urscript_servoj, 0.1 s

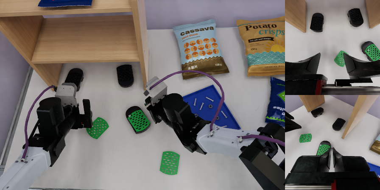R joints 46 105 48 35 1 3, 342 42 98, 67 65 -35, 69 -72 -3, 6. L joints -3 67 26 5 0 0, 316 290 84, 81 -3 -59, -5 -100 -1, 83. Camera -14 -12 852, 46 9 -88, 4 -100 -8
servoj([0.7984, 1.8255, 0.8388, 0.6178, 0.0216, 0.0459]) # right
rq_move(236) # right
servoj([-0.0558, 1.1722, 0.4453, 0.0928, -0.0072, 0.0044]) # left
rq_move(13) # left

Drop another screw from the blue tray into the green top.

servoj([0.8354, 1.9407, 0.7811, 1.0595, -0.0040, 0.0239]) # right
rq_move(255) # right
